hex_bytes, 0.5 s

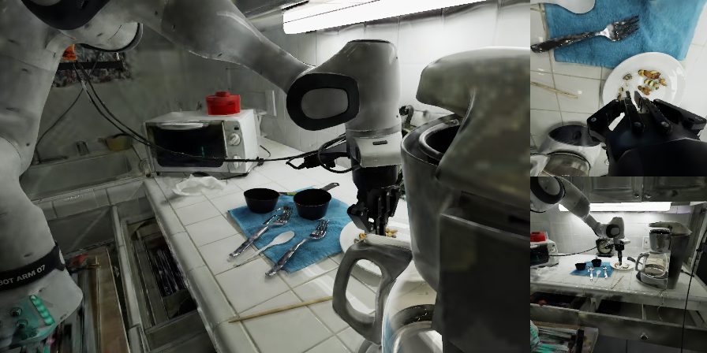R 187 333 502, 8 100 -2, 79 -5 61, 16. Camera 374, -3 36 93, 100 7 0

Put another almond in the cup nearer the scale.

7DE7C9887800800800CED
